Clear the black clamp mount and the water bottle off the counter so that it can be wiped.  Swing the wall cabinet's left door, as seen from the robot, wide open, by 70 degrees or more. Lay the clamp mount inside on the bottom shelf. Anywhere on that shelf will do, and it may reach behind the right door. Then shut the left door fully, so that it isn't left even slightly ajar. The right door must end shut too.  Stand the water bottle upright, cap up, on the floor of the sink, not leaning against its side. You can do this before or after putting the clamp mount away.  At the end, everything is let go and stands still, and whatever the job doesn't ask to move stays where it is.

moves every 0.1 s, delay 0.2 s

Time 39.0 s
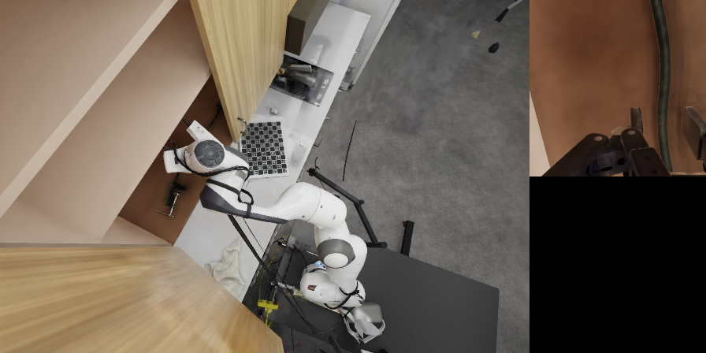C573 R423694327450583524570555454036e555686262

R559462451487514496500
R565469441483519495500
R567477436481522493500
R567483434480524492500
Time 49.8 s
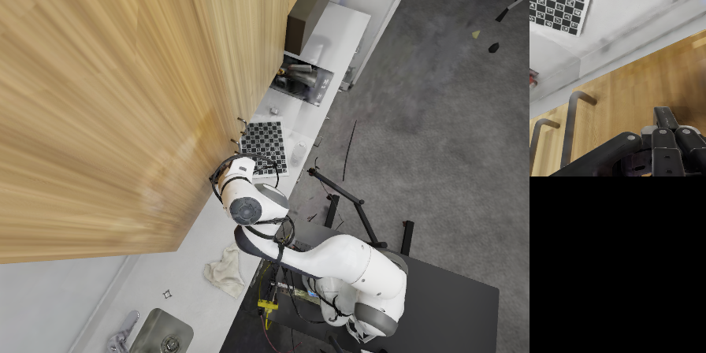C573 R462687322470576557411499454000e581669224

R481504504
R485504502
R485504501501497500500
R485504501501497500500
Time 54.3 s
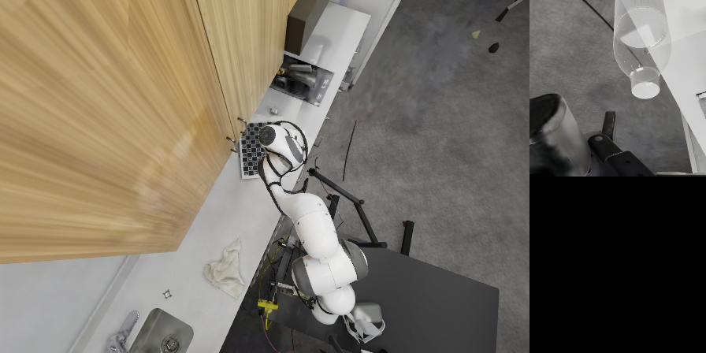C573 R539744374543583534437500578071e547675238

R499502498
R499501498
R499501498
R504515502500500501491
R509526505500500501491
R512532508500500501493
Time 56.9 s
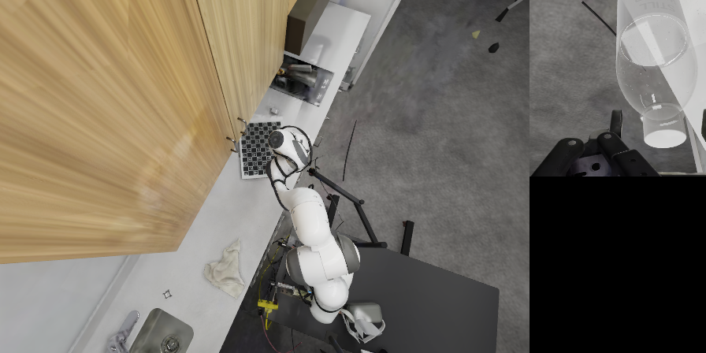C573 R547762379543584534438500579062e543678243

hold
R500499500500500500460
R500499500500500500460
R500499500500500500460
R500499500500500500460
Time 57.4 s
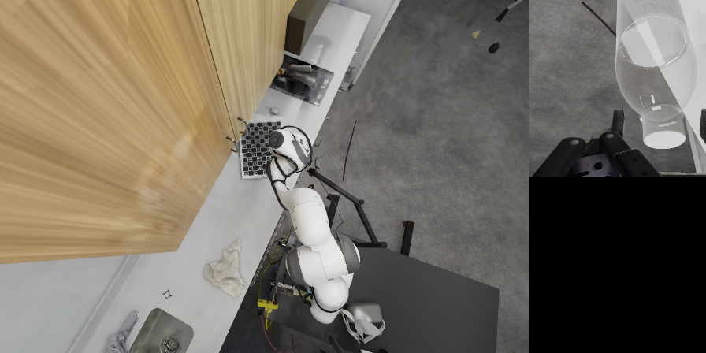C573 R547762379543584534438500578055e543678243

R500499500500500500460
R500499500500500500469
R500499500500500500472
R500499500500500500472
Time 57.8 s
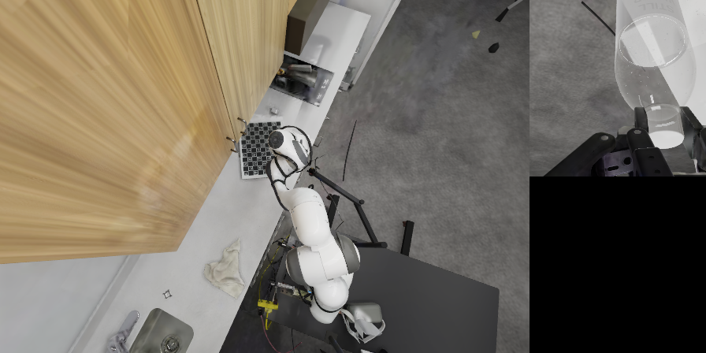C573 R547762379543584534438500578029e543678243

R501499500500500500472
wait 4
R499490498
R498480497
R495461495
R493442492
R493444493
R494453496
R498468498
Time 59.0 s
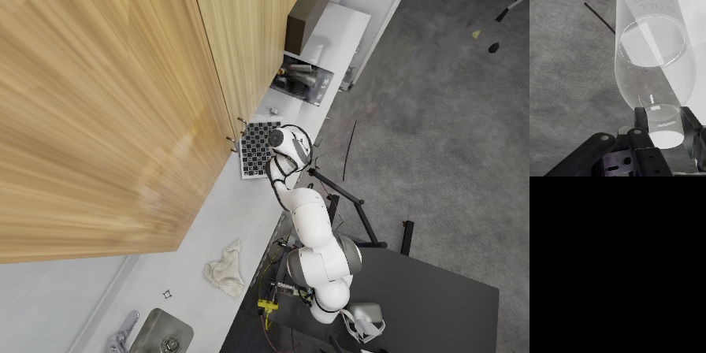C573 R546757378543584533438501579029e544677242

R501479499
R502483500501501497490
R501483501501500497490
R501484502502500497490
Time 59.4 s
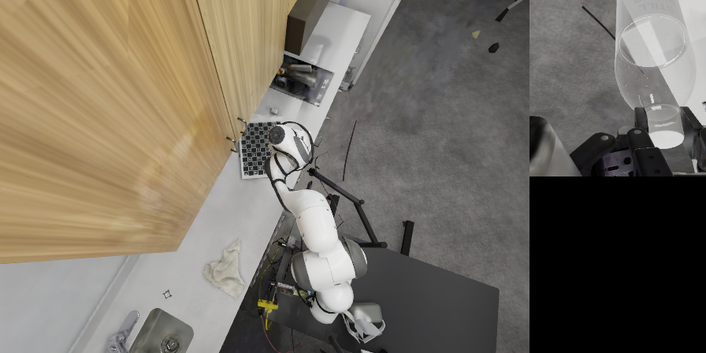C573 R545752377541585533438499578029e546676240

R501486502
R502491501
R502496500
hold
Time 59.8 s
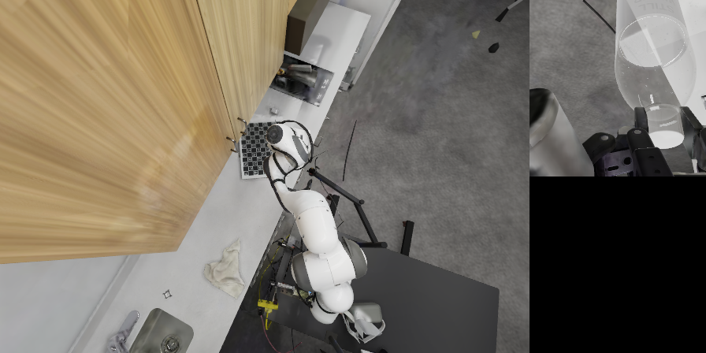C573 R544748377542584534437500578029e546675240

hold
R499502499
R499502500
R499502500
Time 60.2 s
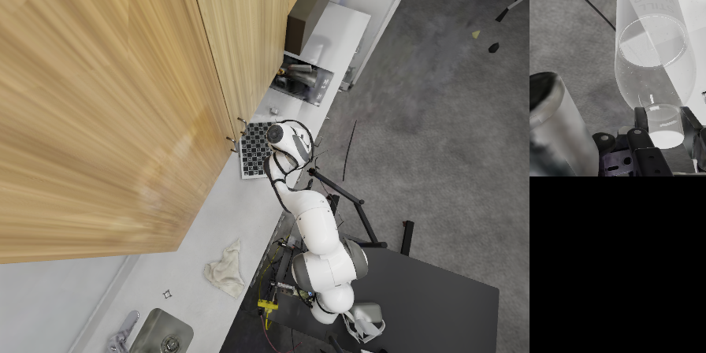C573 R545747377543584534438500578029e547675239

R500502500
R501502500
R501502500
R501502500
R500502500
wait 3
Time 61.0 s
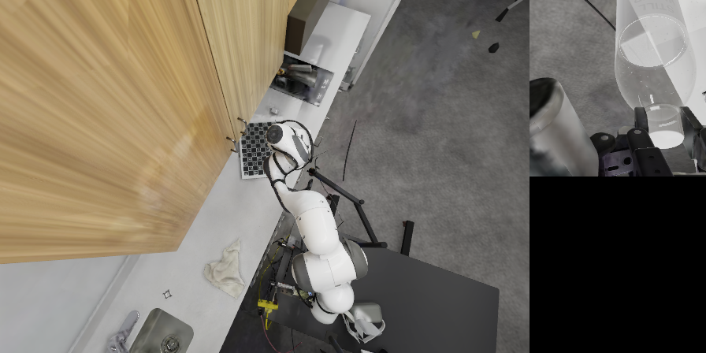C573 R545747377543584534438500579029e547675239

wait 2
R494500495500497500490
R488500488500495500490
R471500471500487500490
R456499455500481502490
R443499440499475504490
R436499430499472505490
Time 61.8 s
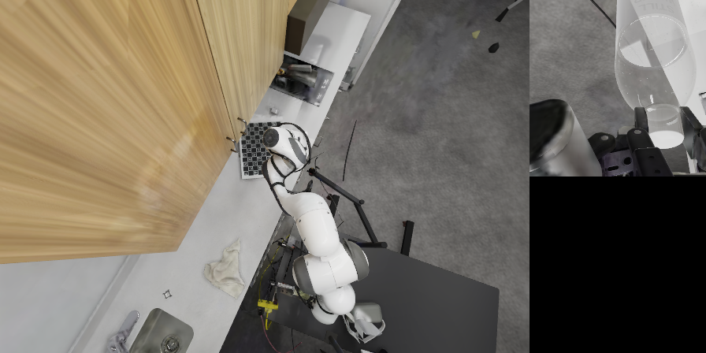C573 R541747374544582536434502575029e549674237

R434498424498470506490
R435498423498469506490
R436497423498469505490
R438496424499469505490
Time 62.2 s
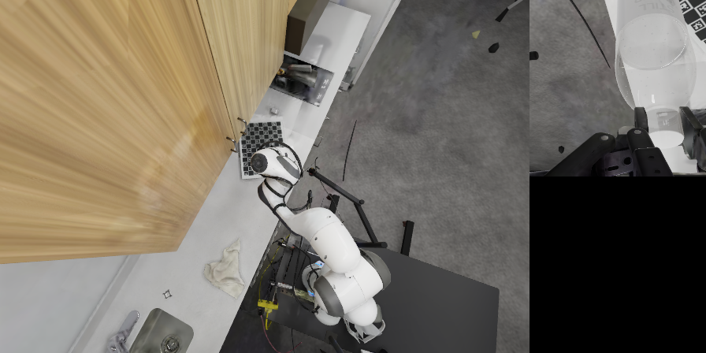C573 R523747358534582546417503556029e562669228

R439496426499469504490
R439495427499468503490
R440494428499468502490
R440494429500468501490e530504485
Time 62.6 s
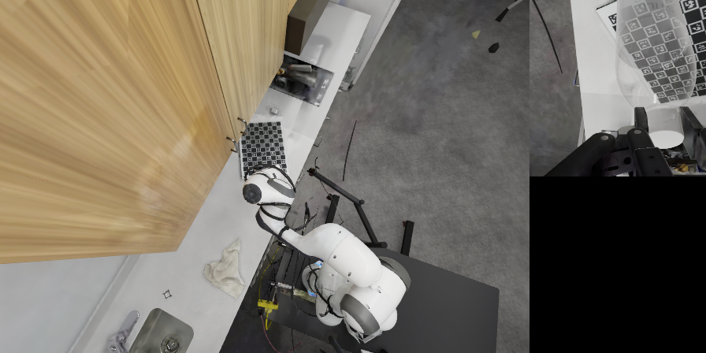C573 R504748337518584552405501530029e577668222

R441493430500468501490e524504487
R441494431500468501490
R441494431500468501490
R441495430499469501490
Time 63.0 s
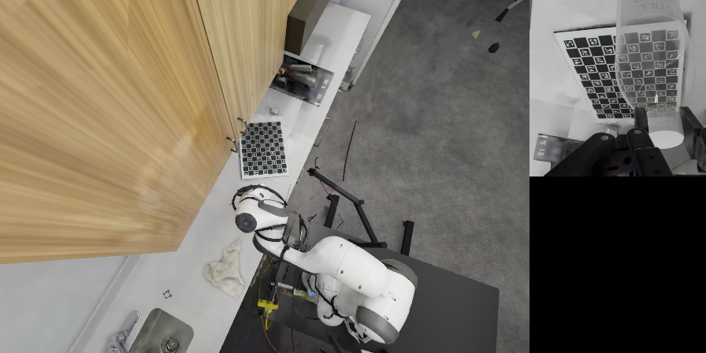C573 R485747316501584555400501501029e584669219

R441495429498469500490
R442495428498469500490
R442495428498468500490
R442495428498468500490
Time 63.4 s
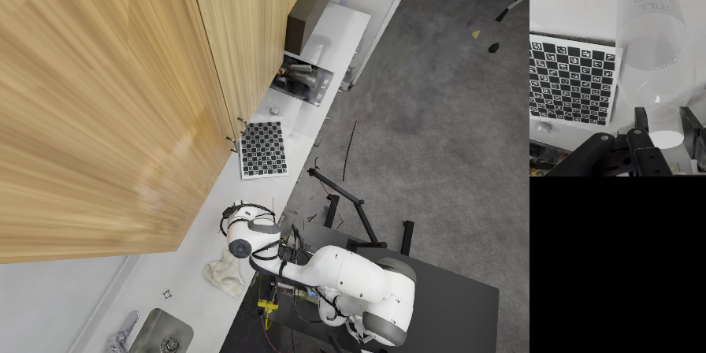C573 R467747296485583554404501471029e586670219

R443495428498468500490
R443496428498468500490
R442497428498468500490
R440498429498468500490e470495497
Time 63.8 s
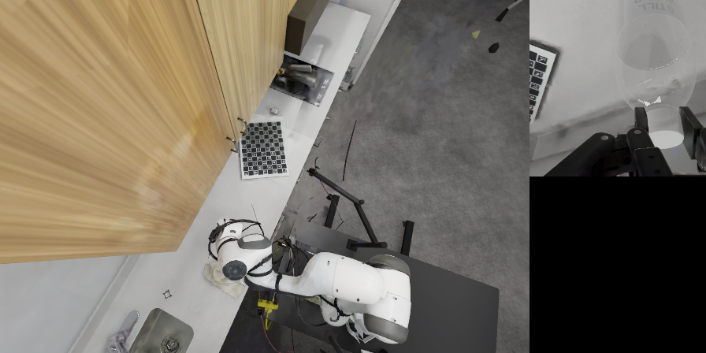C573 R450746275469583546418501443029e584669221

R439498429499469500490e464494495
R437496431500469500490
R435495431500469500490
R434494430500468500490
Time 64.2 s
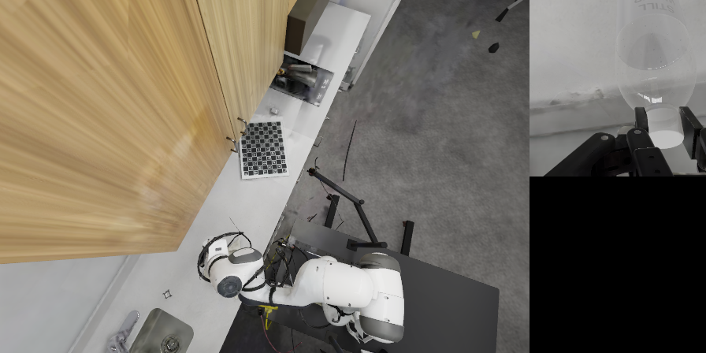C573 R435747252456584532440500420029e578669222

R433494430500468500490
R433495431500468501490
R433495431500468501490
R433495431500468502490
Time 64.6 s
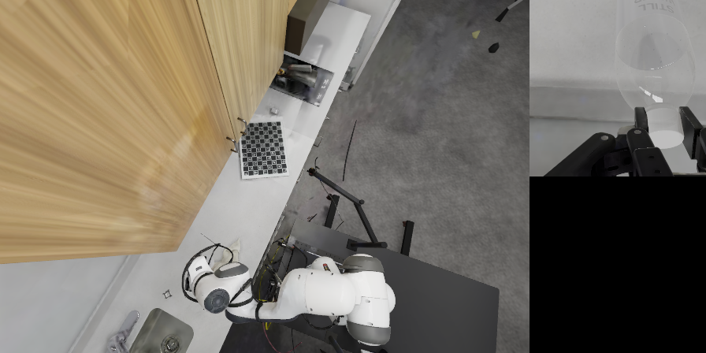C573 R420748229449585516469500405029e567668220

R433495431501468502490
R433495430501467503490
R432495429501467503490
R432496428501468503490
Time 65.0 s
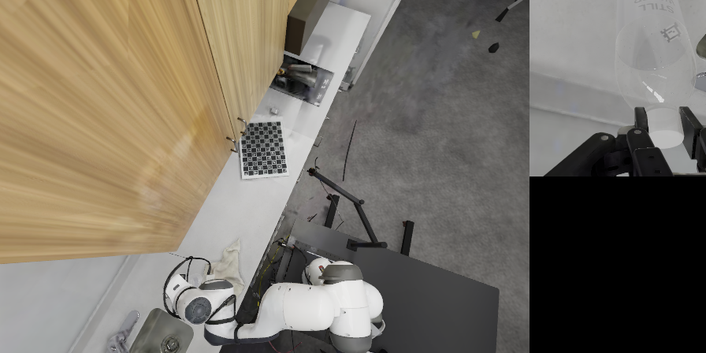C573 R405748207448585498501498400029e554669214

R432497426501468502490
R432498424500467502490
R432498423500467502490
R431499424499467502490
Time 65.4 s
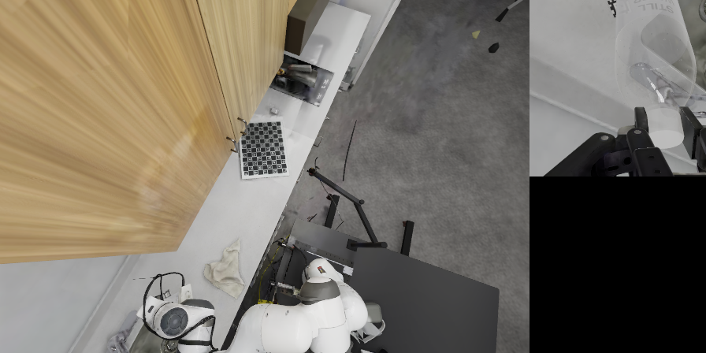C573 R391748185450585482533500406029e539673204

R432500428498468502490e422556484
R432500430497469501490e418567489
R442500444496475501490
R450500458495481502490
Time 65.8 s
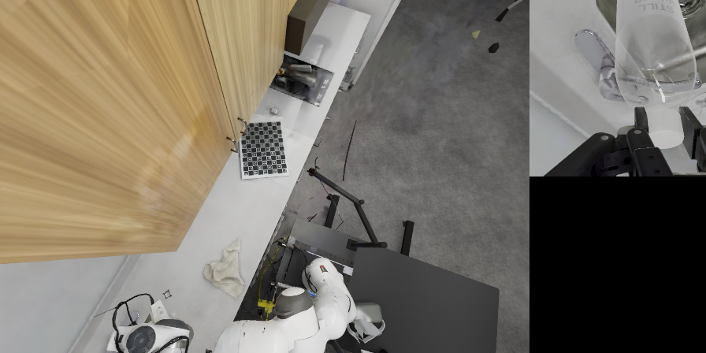C573 R377748162459586469562501422029e522683196

R463498475495488502490
R474497486495493502490
R482495493494496501490
R488494495494498501490
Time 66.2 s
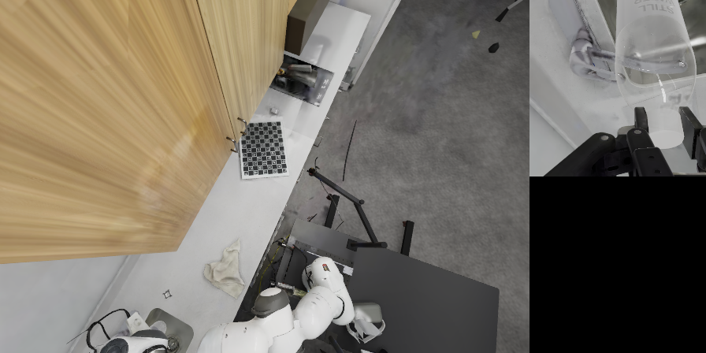C573 R367750150465586463575502434029e509695193

R491495496494498500490
R493496496494498500490
R494498497495499500490
R495499498496499501490
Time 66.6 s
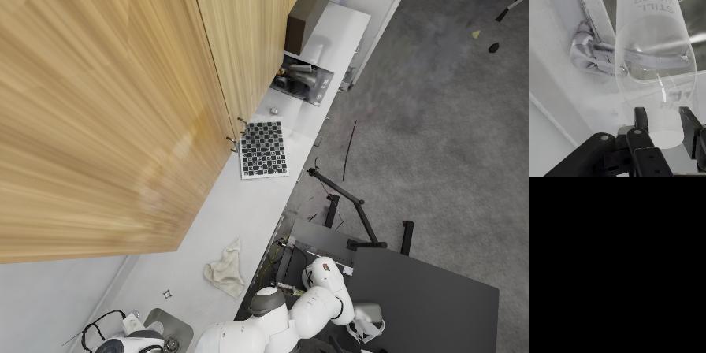C573 R365749149465586462576502435029e506699193

R497500499
hold
hold
hold
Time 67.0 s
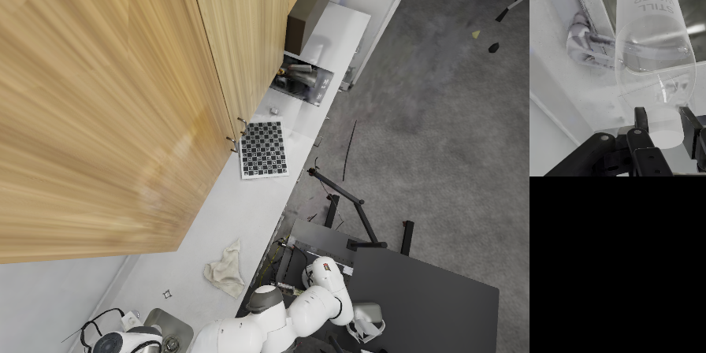C573 R363749149466584458577500436029e504700194

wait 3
R501512500
R501524500
R501539500
R502550500
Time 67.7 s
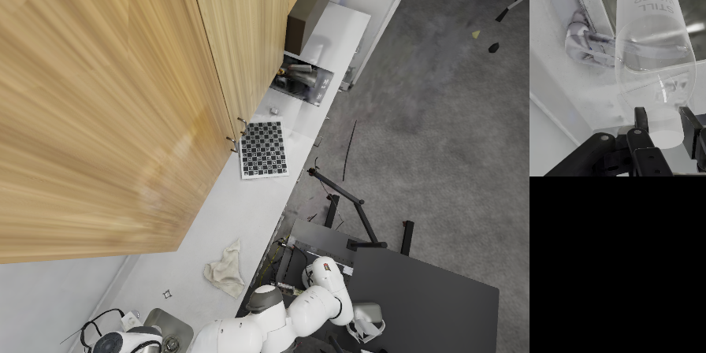C573 R363749149465584457577499436029e504701194

R503555500
R504543501
R504541501
R505540501
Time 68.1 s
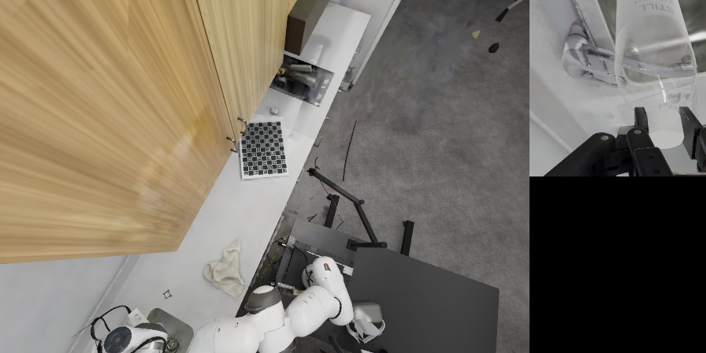C573 R362762149465584457577499436029e503702194

R505544500
R505537500
R505540500
R504540501
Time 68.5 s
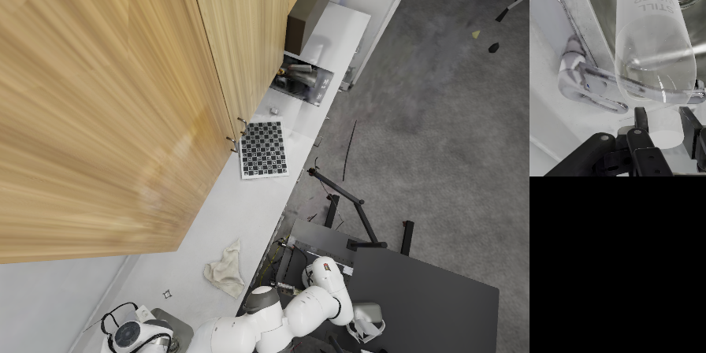C573 R362774149465584457577499436029e502704193

R504540501
R504534502
R504530502
R504524502
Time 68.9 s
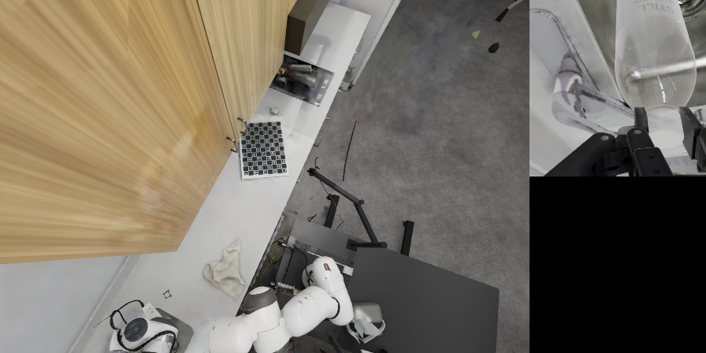C573 R362785148465584458577499436029e500707192

R504520501
R504517501
R504515501
R504513501
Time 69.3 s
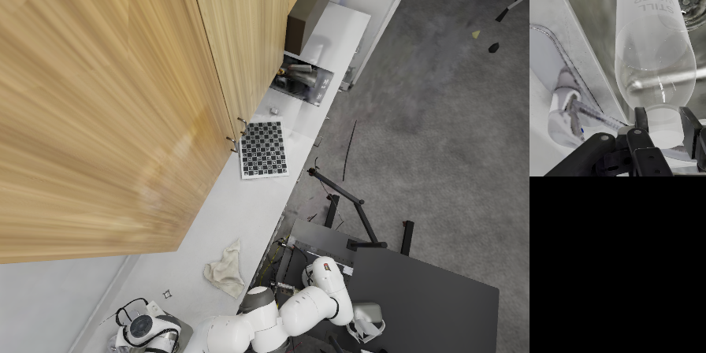C573 R362793149465584458577499436029e499710192

R504512501
R504512501
R504512501
R504511501
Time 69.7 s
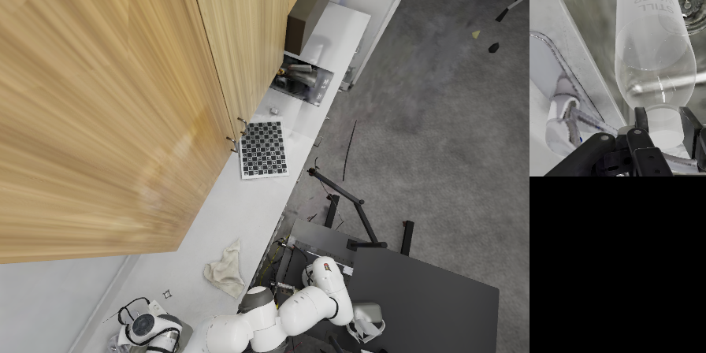C573 R362796148465584458577499436029e498711192

R504508502e499498506
R504505502e500497506
R505505503
R505505503
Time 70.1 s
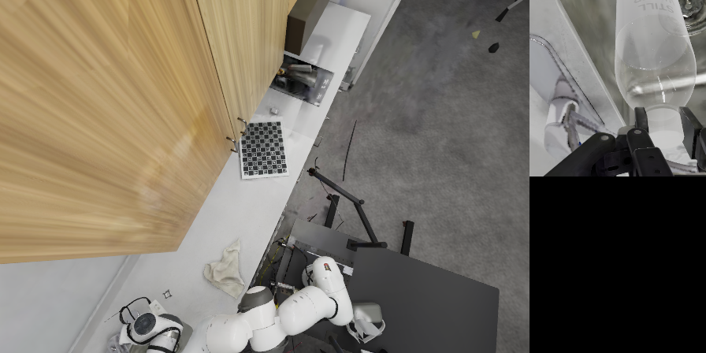C573 R362798148465583457577499436029e497712192

R506505503503499499490
R506505502
R506505503
R506505504
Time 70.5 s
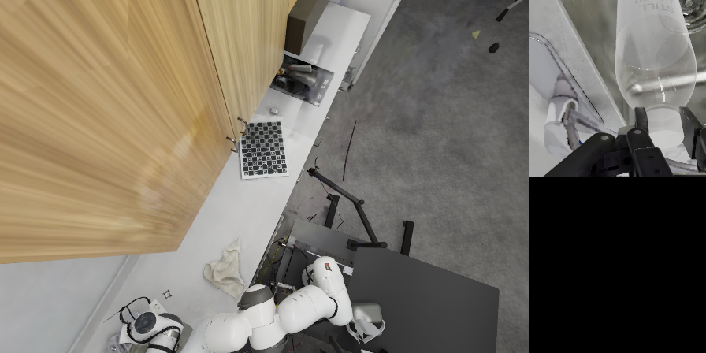C573 R362798148465583456577499436029e497712193

R505505505
R505505505
R504505504
R504505503
